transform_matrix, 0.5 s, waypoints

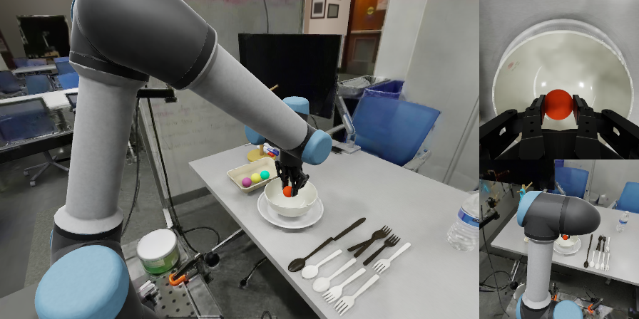R 566 147 88, -1 0 -100, 0 -100 0, 34. Camera 94 -324 575, 45 75 -49, 84 -54 -5
matrix: 1.000 0.002 -0.007 0.566 0.002 -1.000 0.001 0.147 -0.007 -0.001 -1.000 0.088; gripper: 0.034

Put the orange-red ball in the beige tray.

matrix: 1.000 0.002 0.002 0.557 0.002 -1.000 0.000 0.216 0.002 0.000 -1.000 0.131
